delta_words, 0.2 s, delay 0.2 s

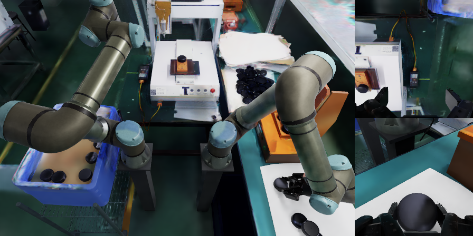R 502 974 410, -55 72 43, 62 0 79, 61. L -269 563 941, -1 88 47, -100 -2 1, 88. Camera 998, 0 76 64, 100 -1 0

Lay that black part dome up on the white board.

R down 3 away 1 tipright 1 open 15
